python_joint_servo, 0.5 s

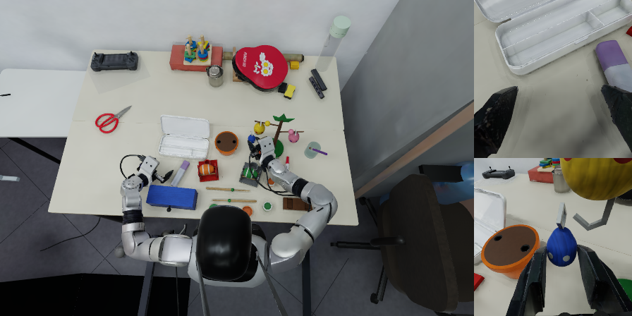R joints -74 -54 97 3 93 -22 -13, 413 -54 98, 80 53 -28, 53 -84 -10, 29. L joints -5 54 13 9 -21 24 -51, 312 299 36, 71 -40 -58, -53 -84 -7, 83. Camera -5 -18 1004, 35 2 -94, 6 -100 0
right.servo_j([-1.291, -0.938, 1.693, 0.052, 1.622, -0.375, -0.232])
right.gripper.move(0.029)
left.servo_j([-0.095, 0.937, 0.233, 0.151, -0.359, 0.419, -0.890])
left.gripper.move(0.083)

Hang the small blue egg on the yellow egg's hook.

right.servo_j([-1.292, -0.943, 1.683, 0.055, 1.610, -0.376, -0.233])
right.gripper.move(0.000)
